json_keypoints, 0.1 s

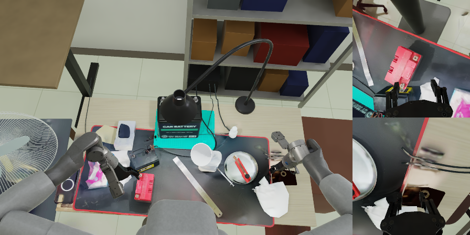R 390 -419 34, -1 0 -100, 33 -95 0, 39. L 268 227 133, -22 -38 -90, -46 85 -24, 70. Camera 29 24 1251, 44 3 -90, 7 -100 1
{"right": {"points": [390.9, -418.9, 154.4, 380.6, -391.0, 34.5, 399.7, -446.5, 34.4]}, "left": {"points": [295.1, 271.9, 240.7, 247.5, 265.1, 122.0, 288.8, 188.5, 143.7]}}

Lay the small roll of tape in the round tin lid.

{"right": {"points": [390.0, -430.6, 153.3, 380.8, -403.1, 33.1, 398.7, -459.7, 33.4]}, "left": {"points": [295.0, 271.9, 240.7, 247.2, 265.5, 121.8, 289.1, 188.0, 143.8]}}
